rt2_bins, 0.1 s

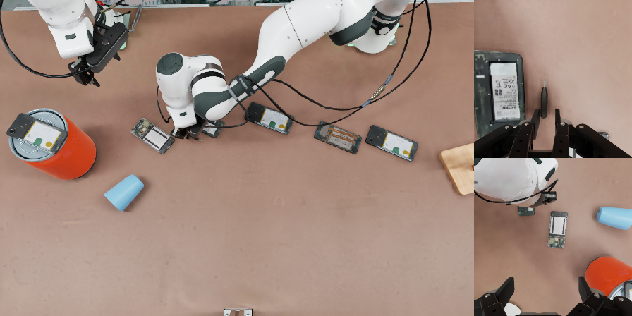R 356 -332 326, 0 -1 -100, 88 -48 0, 89. L 401 -164 25, 10 -2 -99, 87 -48 10, 25. Camera 856 27 1047, -33 -2 -94, 0 100 -2

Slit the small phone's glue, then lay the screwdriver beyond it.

0 128 128 128 128 128 128 0 127 131 143 128 127 128 123
